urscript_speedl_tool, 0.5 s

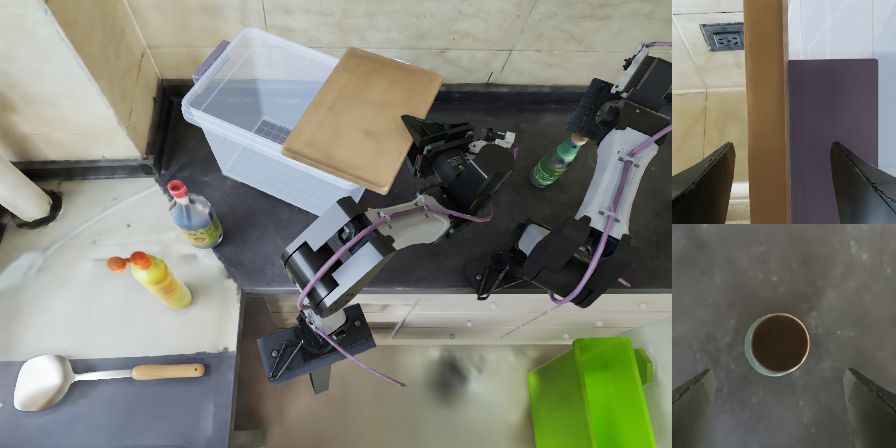R 539 688 560, 36 64 68, 89 0 -46, 66. L 149 635 509, -34 6 94, 2 100 -6, 49. Camera 895, 2 90 44, 100 -2 0

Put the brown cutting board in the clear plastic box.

speedl(in_tool([0.000, 0.000, 0.000, 0.00, 0.00, 0.00]), a=5) # right
rq_move(63) # right
speedl(in_tool([-0.001, -0.002, 0.000, 0.00, -0.01, 0.00]), a=5) # left
rq_move(255) # left
